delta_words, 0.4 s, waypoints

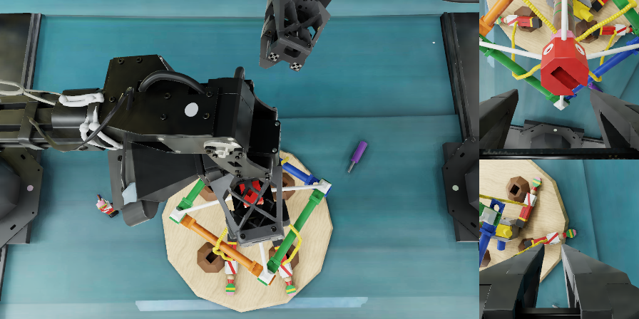R 40 528 307, -38 90 -20, 16 27 95, 14. L 18 484 107, 10 99 -1, -20 4 98, 59. Camera 775, 1 96 28, 100 -1 0

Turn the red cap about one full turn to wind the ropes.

R right 47 up 14 near 21 tipaway 3 ccw 1 tipleft 4 L right 0 tipaway 0 open 1
